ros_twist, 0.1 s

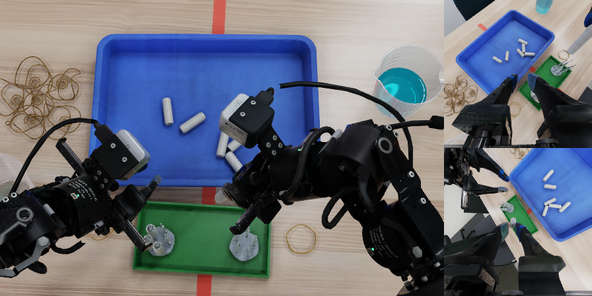R 249 -38 178, 5 59 -80, 79 -51 -33, 12. L 273 68 130, 53 -53 -66, -72 -69 -3, 19. Camera 53 -39 900, 32 2 -95, 7 -100 0

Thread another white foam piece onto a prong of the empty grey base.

right_twist: {linear: {x: -0.058, y: -0.054, z: -0.011}, angular: {x: -0.54, y: -0.30, z: 0.30}}
right_gripper: {position: 0.007}
left_twist: {linear: {x: 0.077, y: 0.005, z: -0.029}, angular: {x: 0.00, y: 0.34, z: 0.58}}
left_gripper: {position: 0.019}
